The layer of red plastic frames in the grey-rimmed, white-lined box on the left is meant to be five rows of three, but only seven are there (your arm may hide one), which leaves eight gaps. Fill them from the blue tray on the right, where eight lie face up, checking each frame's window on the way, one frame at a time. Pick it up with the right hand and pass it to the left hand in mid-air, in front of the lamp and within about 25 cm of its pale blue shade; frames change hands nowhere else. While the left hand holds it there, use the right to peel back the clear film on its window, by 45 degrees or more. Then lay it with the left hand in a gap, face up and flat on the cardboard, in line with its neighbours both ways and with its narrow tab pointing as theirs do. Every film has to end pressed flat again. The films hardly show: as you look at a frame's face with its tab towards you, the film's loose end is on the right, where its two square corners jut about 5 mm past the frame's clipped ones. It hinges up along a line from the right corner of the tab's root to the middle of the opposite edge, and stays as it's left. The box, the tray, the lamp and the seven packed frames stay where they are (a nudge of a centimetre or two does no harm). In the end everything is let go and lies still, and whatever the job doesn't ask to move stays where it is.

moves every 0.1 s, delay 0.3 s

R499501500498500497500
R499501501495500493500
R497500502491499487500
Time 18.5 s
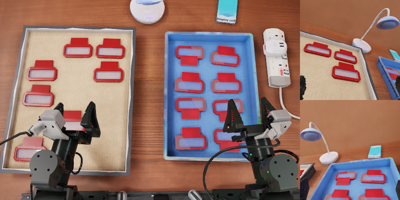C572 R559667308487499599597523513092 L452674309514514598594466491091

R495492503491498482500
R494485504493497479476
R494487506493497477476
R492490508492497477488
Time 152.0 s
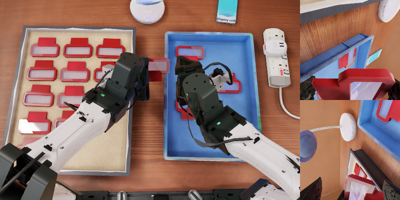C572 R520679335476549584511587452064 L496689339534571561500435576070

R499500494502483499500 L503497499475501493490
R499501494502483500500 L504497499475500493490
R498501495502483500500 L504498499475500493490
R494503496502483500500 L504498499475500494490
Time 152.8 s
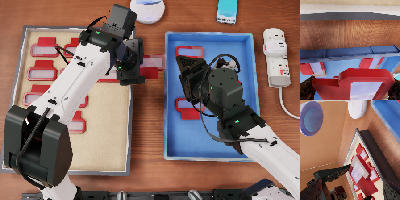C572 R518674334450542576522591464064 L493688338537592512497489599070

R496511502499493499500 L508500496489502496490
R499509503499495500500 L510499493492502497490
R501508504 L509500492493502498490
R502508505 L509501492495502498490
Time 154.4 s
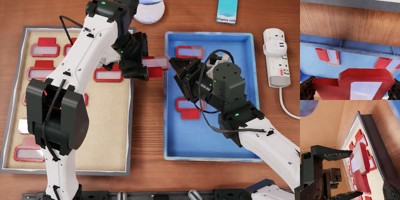C572 R515677334437541566527591470064 L496688337542590486501515599070

L500501498
L499501498
L499501498
L499501498
L499501498
hold
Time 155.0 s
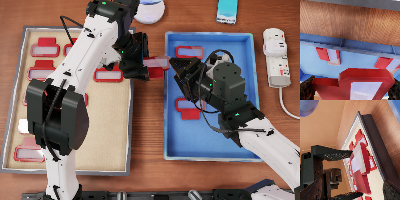C572 R515677334437541566527591470064 L497688337542590485501516599070

hold
hold
hold
R501499501500501500506 L504499498500502500490
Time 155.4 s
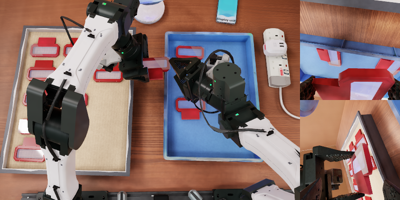C572 R515677334437541566527591470064 L497689336542590485501517599070

R502499502500501500506 L507499496
R504500502 L510499496501503499490
R503500502 L507498498
R502501501500501499500 L505499497500502500490
R502501501 L506499497500502500490
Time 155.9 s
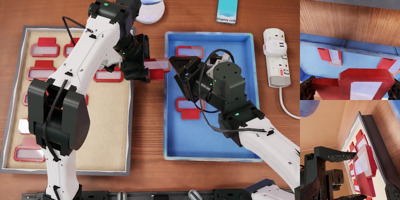C572 R515676334437540567527592470069 L498689335541590484502517599070

R503501501 L508498497501503500490
R504501502500502500500 L508498497501503500490
R502501501 L505498499
R501502500 L502498501
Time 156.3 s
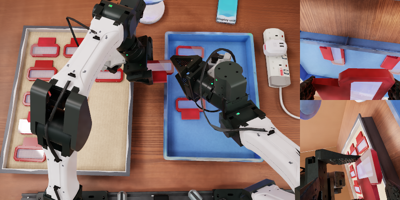C572 R516676335438540567527592470069 L500689334541589483504517598070

R501503499 L501498502
R501503499 L501498502
R501503499 L501498502
R501503499 L501498502
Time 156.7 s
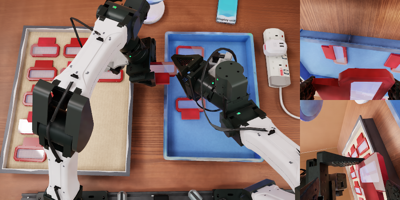C572 R516676336438540568526592471069 L502689333541590482506517598070

R501503499 L501498502
R501503499 L501498502
R501503499 L501499502
R501503498
R501503498
R501503498
R501503498
R501503499 L499501500
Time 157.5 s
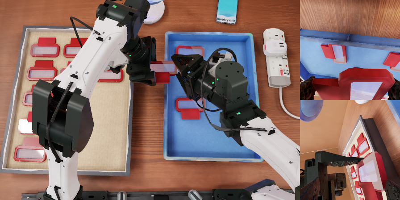C572 R516676336438540568526592470069 L502688334541590483506516598070

R501502499 L498501501
L497501502
R502501500 L496501502
L496502502
L496502502
L497503501
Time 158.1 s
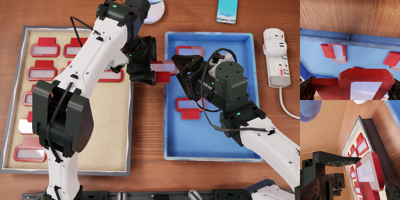C572 R516676335438540568526592470069 L502688334541590483506516599070

L497503501
L498503501
L498502501
L498502501
L498500501
L498500501
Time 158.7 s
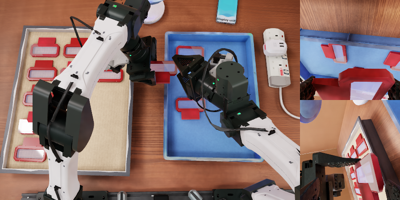C572 R517676336439540568526592469069 L502688334541590482507516598070

hold
hold
hold
hold
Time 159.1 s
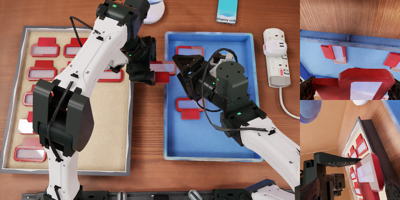C572 R517676336439540568526592469069 L502688334541590482507516598070

R500500500500500499463
R500500500500500499463
R499498501501500500482
R498494502
R498495502
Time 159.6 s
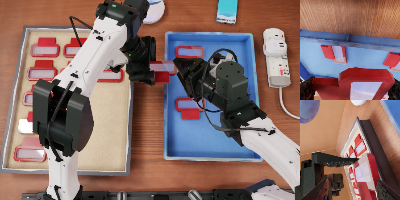C572 R517677335439542568527591468042 L501688334541589482507516598070

R499496501
R496495499501500501490
R493495496501500501490
R495491493501500501486
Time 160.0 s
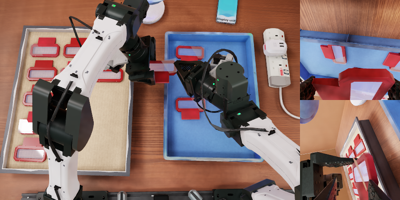C572 R517677335439541568527591469033 L501688334541589482507516598070

R498488489500500501490
R500487489500500501489
R500491491500500501493
R493498491496505499500
